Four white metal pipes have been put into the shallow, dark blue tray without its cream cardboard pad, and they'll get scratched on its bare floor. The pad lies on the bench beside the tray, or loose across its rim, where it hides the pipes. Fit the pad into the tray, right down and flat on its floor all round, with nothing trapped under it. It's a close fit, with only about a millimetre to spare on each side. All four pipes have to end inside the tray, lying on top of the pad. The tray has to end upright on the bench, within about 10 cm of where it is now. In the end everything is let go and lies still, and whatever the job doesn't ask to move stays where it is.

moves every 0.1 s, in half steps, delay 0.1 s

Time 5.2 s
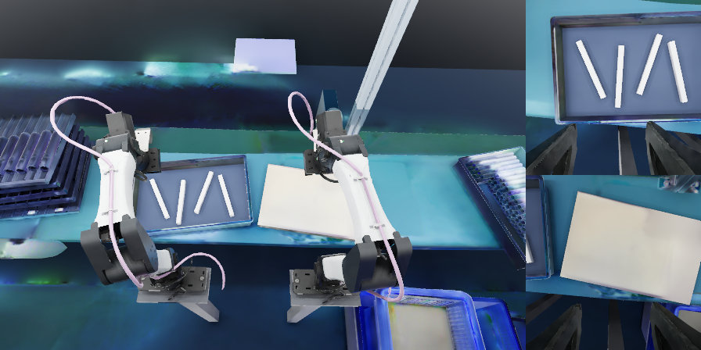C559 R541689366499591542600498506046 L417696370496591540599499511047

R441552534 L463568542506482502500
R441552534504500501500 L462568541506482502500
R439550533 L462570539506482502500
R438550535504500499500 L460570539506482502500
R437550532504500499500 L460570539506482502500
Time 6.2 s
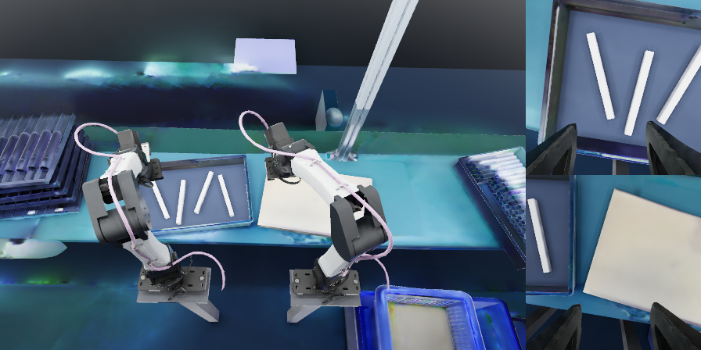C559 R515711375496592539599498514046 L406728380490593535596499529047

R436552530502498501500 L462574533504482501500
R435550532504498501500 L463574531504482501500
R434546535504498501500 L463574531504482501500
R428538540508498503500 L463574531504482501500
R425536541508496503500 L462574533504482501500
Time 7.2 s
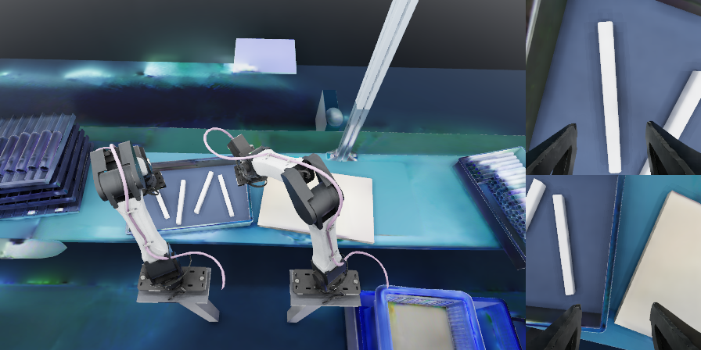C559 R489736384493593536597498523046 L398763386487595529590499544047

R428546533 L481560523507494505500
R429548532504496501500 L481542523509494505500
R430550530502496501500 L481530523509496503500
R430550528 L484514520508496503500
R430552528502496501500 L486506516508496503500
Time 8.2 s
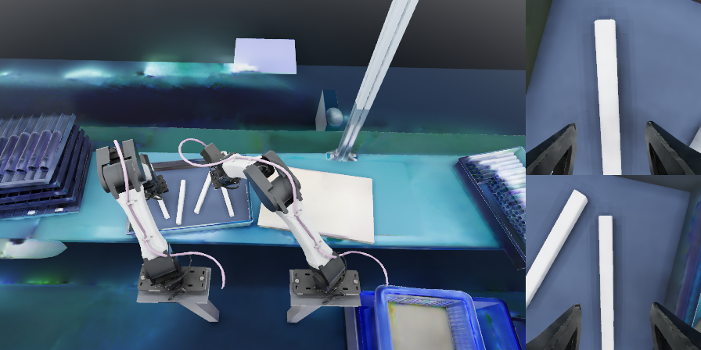C559 R466760392491593535595498530046 L396773389485594532589499545047

R480546508 L493502502
R482536508 L495500502
R485530507
R485526505
R488524504
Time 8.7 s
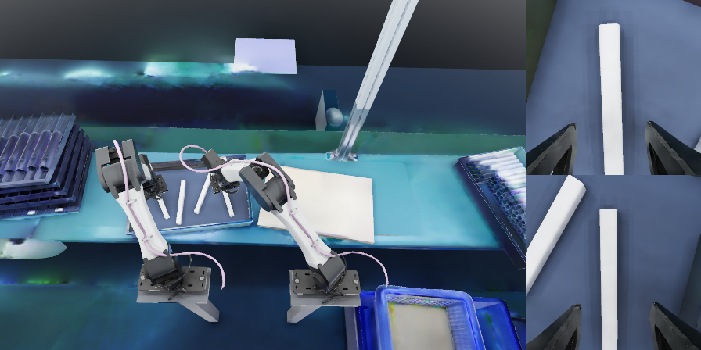C559 R465767393490593535595498530046 L395773389484593532589499546047

R489524502
R489524502
R489526500
R491522501
R491516501
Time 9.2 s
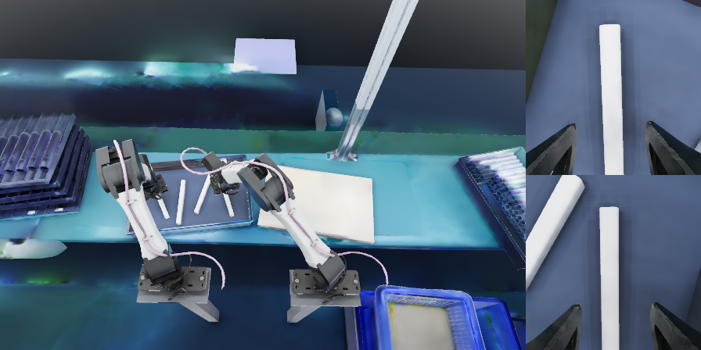C559 R465771393490593535595499530046 L395773389484593532589499546047

R489510500
R489508500
R491510501
R494508500
R497508497
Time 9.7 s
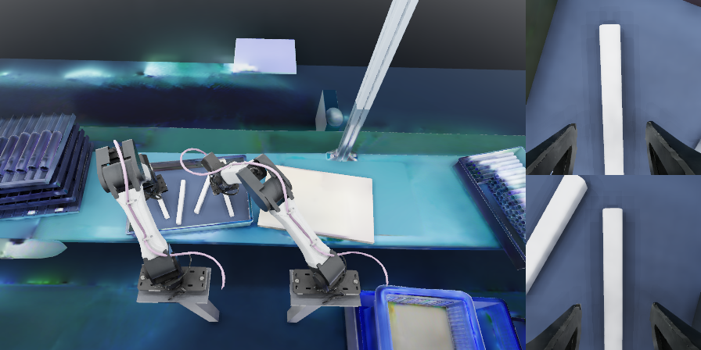C559 R464772393490593536595499530046 L395773389484593532589499546047

R501504498
hold
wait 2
R499518491 L505520491
R501538481 L507540486498498499500
R501550479 L510552484
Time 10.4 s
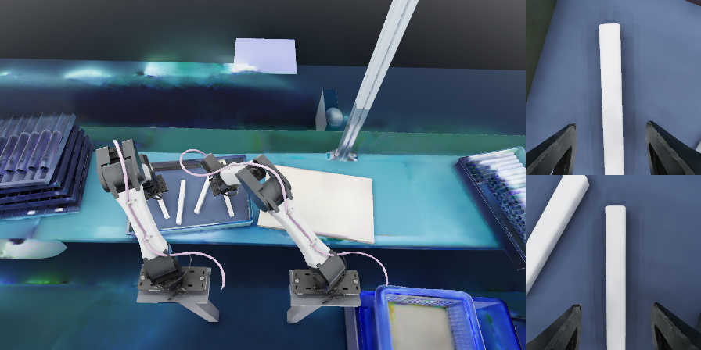C559 R463773393489593536595499530046 L395774389484593532589499546047

R509556480 L507550486
R515548482 L508534490
R518536485 L506522494
R517522489 L506510496
R514514492 L506506496
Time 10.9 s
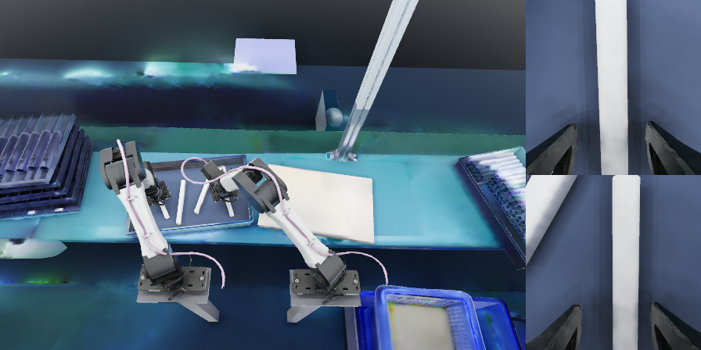C559 R463780390489593536595500530046 L396782387484594531588499547047

R513512494 L506504494
R514512492 L506504494
R514512490498502495485 L507504492500500500485
R514512490498502495485 L508506490500500500485
R511508493499502497492 L507504492500500500492
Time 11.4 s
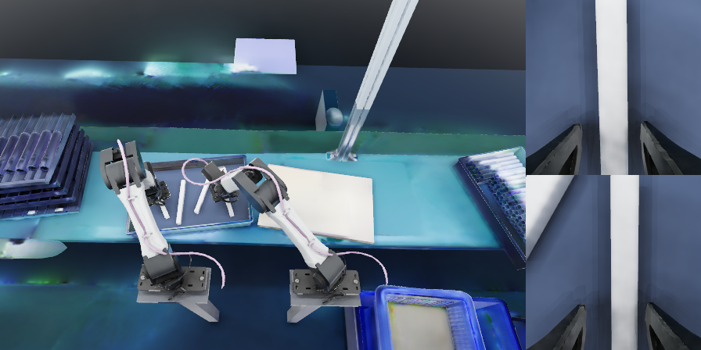C559 R464781390489593536595499530032 L396783387484593532588499547033

R506504494 L503502497
hold
R497496503
R497496503500500500475 L500500500500500500474
R497496503500500500475 L501502498498500499474
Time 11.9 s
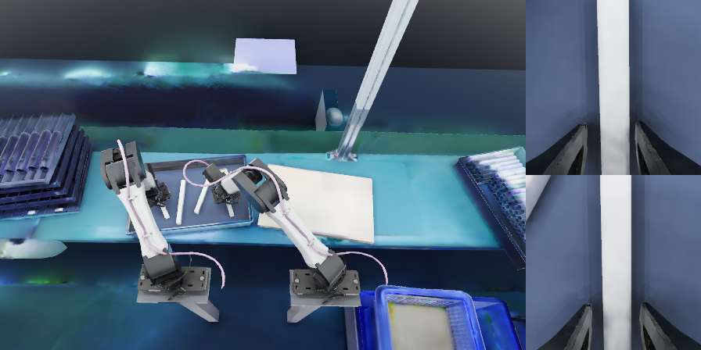C559 R465782389491593536596498529026 L396783386484593532588499548026

R497456503500500500487 L501460498498500499488
R497416503500500500490 L501418498498500499491
R497378503500500500490 L501378498498500499491
R494344506501500503490 L497348509504500501491
R490368511505500504490 L495386513
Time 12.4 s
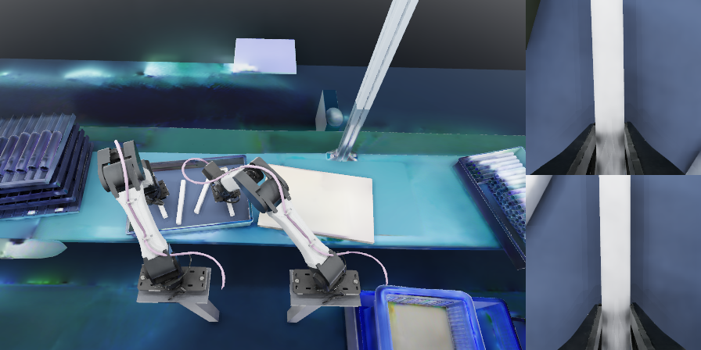C559 R466776388492594534596497529017 L396773385484594531588499548017

R494414506 L501440498
R501462498 L508488484491500497490
R507482492 L508498484491500497490
R504482495 L503492492
R501480498 L501490498
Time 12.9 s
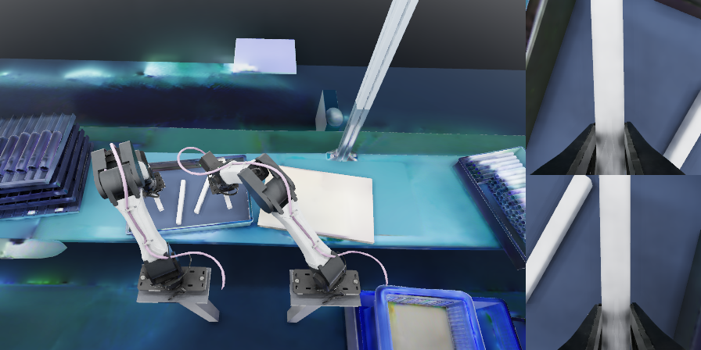C559 R465765390491593536596498529017 L396764386484593531588499548017

R498480499 L501488504
R497480501 L497488508
R494480504 L496486511
R494482504 L495486513
R494488504 L495486513506500502490
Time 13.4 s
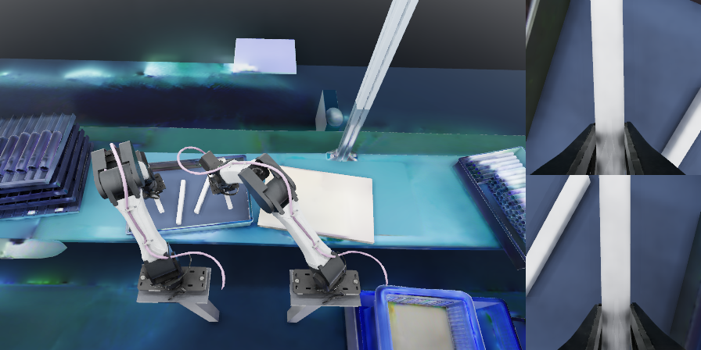C559 R465763389491593535596498529017 L397764384485594529588500548017

R497496501 L495486513506500502490
L497490509
L498496506
hold
hold
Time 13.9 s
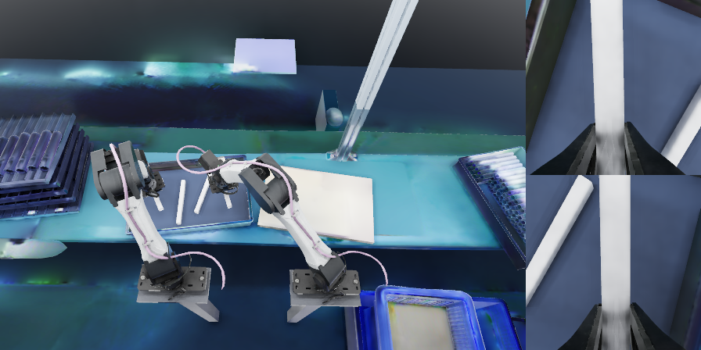C559 R465762389491593536596498529017 L396763386484594531588499548017

hold
R530502498 L473500499502508501490
R559502496500504500490 L444498497502514501490
R580500495499506502490 L424498493500520500490
R584492509502508505490 L412502491500524500490
R582486519506508506490 L421514484495530496490
R577488517507504509490 L437528475490536492490
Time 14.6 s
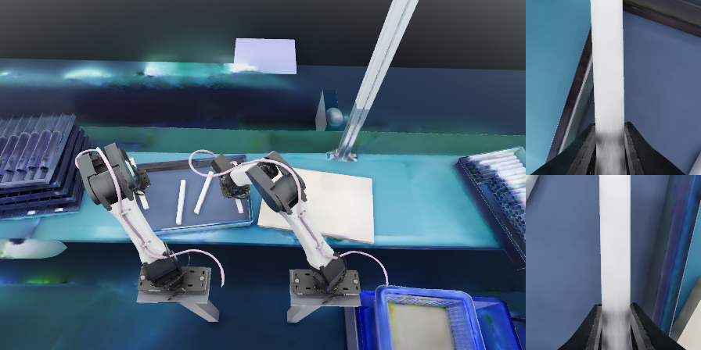C559 R481763385496594534597496524017 L379757388481591537590501543017

R572490512505502508490 L444538471488538491490
R573494510505502508490 L448538468489538490490
R571494511504502508490 L449536471489536490490
R573494510505502508490 L448536474490536488490
R573494510505502508490 L448540474491538488490
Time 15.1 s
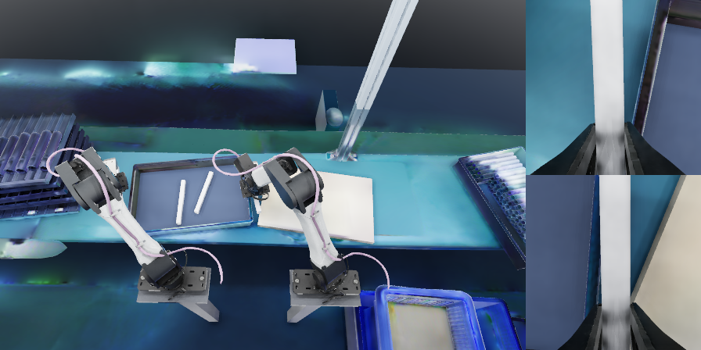C559 R497762384497594535598496519017 L363758385486592537596503529017

R574494508504502508490 L453546472492538486490
R574494508504500508490 L472572471490532486490
R574496508504500506490 L489594472491526484490
R574496506504500506490 L504608478491522484490
R574498506504500506490 L516614480493516485490
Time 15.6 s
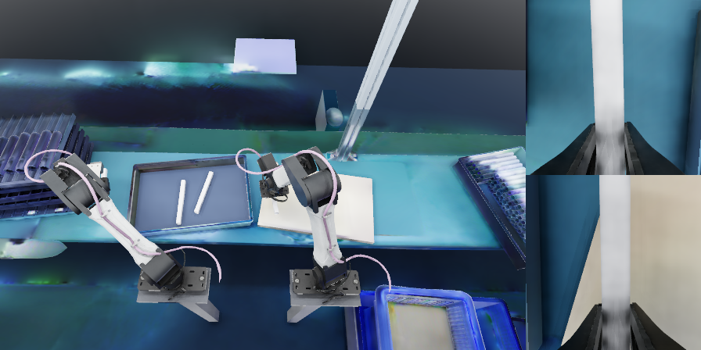C559 R517761383499594535599496513017 L349765383491593537599504514017

R577498505504500506490 L520610486497512486490
R575498504504500506490 L517606487500508489490
R575498504504498506490 L511588493503506492490
R575498504504498506490 L508570495503504492490
R575498504504498506490 L508556496505504493490
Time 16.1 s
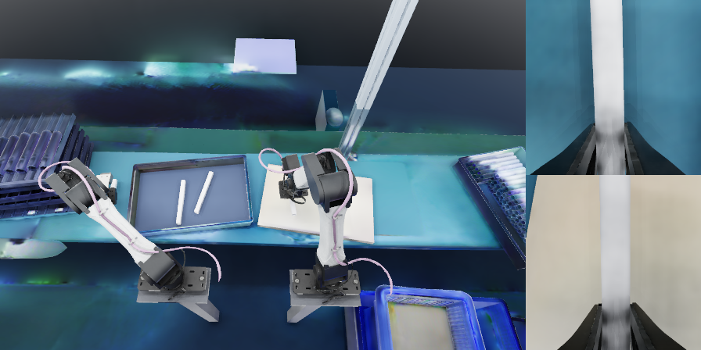C559 R535761382501593536600496507017 L351780381496594534599501511017

R576498502504498506490 L505542498504504495490
R576498502504498506490 L509536493503504492490
R575498500504498506490 L512534490501502492490
R577498500504496506490 L515534488501502492514
R577500500504496506490 L517536487500502489512
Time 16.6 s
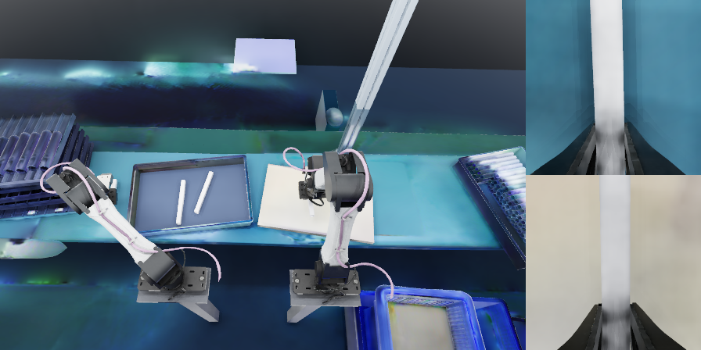C559 R551761380503593536600496501017 L349781383494593536599502510018

R575500500504496506490 L518536485500502489509
R573500499504496506490 L518502485498502489500
R571500498504496508490 L515462488498502493500
R572500501504496508490 L510424495
R547500504502494505490 L507420498
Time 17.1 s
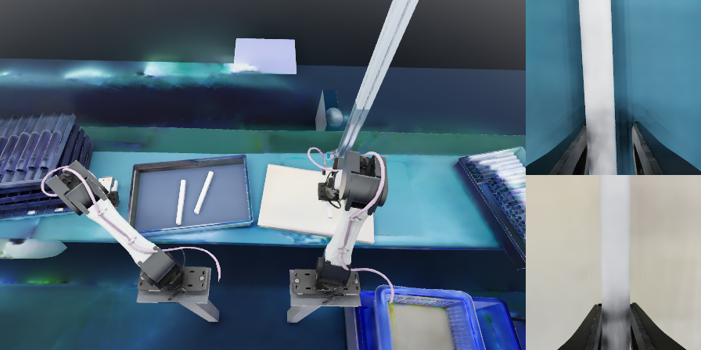C559 R569761378505593536600496496017 L351783381498594535599498510029

R549500507502494505490 L509402503
R554504503502494507490 L518398502
R568508499501496509490 L534396495
R583512494499500508490 L558416498497502497518
R578518490497498508490 L579440499497504497517
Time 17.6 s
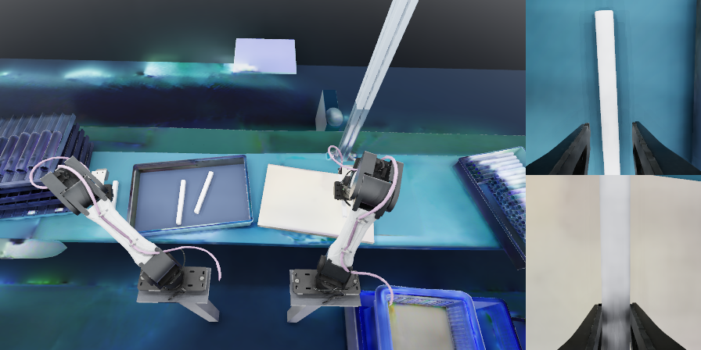C559 R584758379507592538600495492017 L352768381497593536600500510033

R570522489497496509490 L598462500498504495509
R568522489496496511490 L600478500
R572522490498498512490 L589478502500500500500
R570520489498498512490 L575472510504498506500
R568522489498498512490 L570470513505498508500
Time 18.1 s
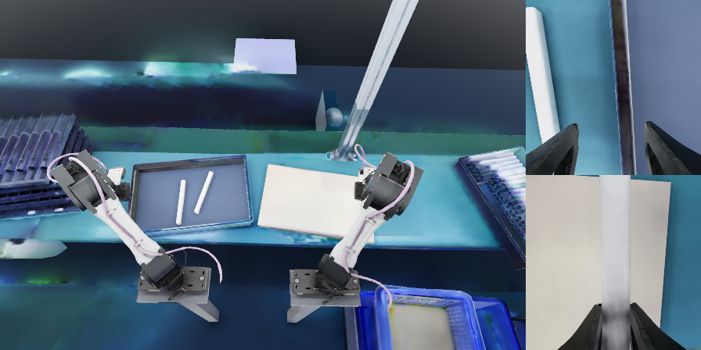C559 R602758378510592538599495487017 L371765380504594533600494505045

R569522487498498512490 L570470513505498508500
R568524489498498512490 L570474513505498508500
R569526487498498512490 L571474511504496508500
R569528487500498513490 L572476512504496508500
R566532488500498513490 L571476511504496508500
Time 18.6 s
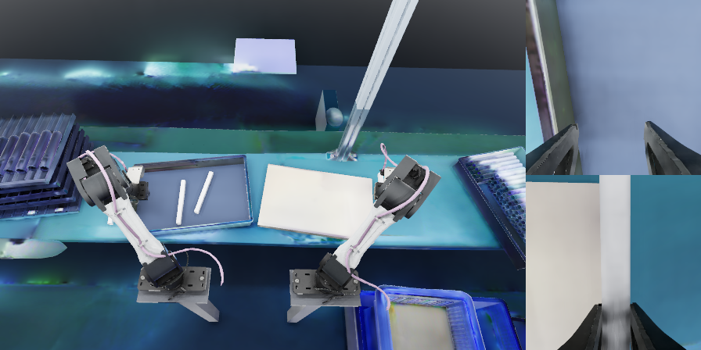C559 R621758376512592537598494483017 L389764381504594533600495502045

R551556489500498513490 L573478510505496508500
R538578490499496515490 L574478508505494508500
R522594491499496515490 L572478507506494506500
R507604492502496513490 L571480509506494506500
R499604497503496510490 L571482511506494506500
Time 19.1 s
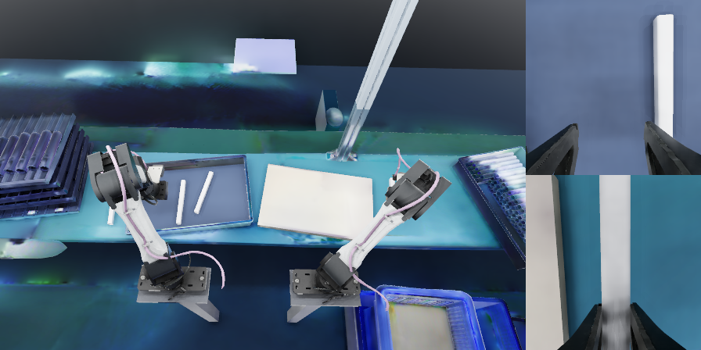C559 R632767374511593534598496480017 L406764381504594533600496498045

R497600503506494506490 L569484508504494506500
R501582509509494505490 L559508507504492506500
R502566511509496503490 L547530506506492506500
R506548513509496503490 L533540503504490506500
R504534512509496503490 L517552495502490505500
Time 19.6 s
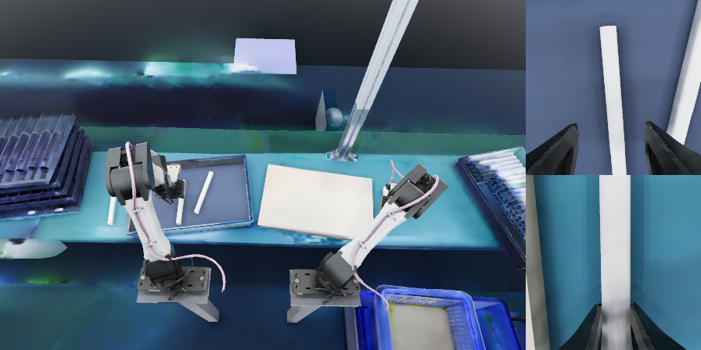C559 R632781373509594532598497481017 L420766383504594535600497497045

R501526509509496505490 L505550493501492504500
R496524505508496507514 L494530498502492505500
R494524504506496506511 L494512500502494505500
R493494502505496508509 L495498502504496506500
R493466502505496508500 L496496501502496505500
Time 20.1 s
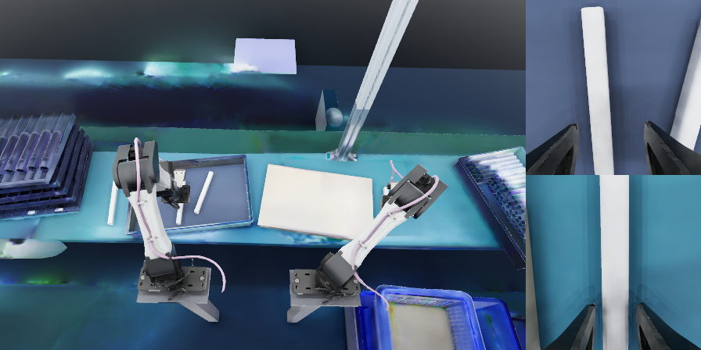C559 R633781374510593535598496481028 L423774383503594535600497498045

R492442499504498508500 L495498496
R496438499504498506500 L496500494
R497432501505498504500 L496500492
R493444495504498506500 L498498493
R485458488501498509500 L499498496
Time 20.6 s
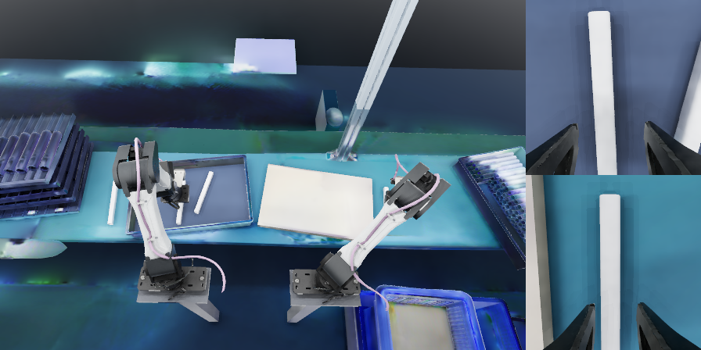C559 R634772376511593536598496482028 L422774383501594535600499500045

R483464488498498510500 L499496502
R485468488499498508500 L501496504
R486472491499498508500 L501496504
R489472494502498507500 L502496505
R491474495502498507500 L501496503
